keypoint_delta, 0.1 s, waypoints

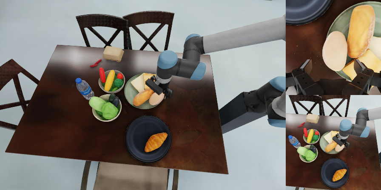R 97 739 393, -1 100 0, -71 0 70, 85. Camera 854, 0 89 45, 100 0 0

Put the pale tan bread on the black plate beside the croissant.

R499506500506499497498501503
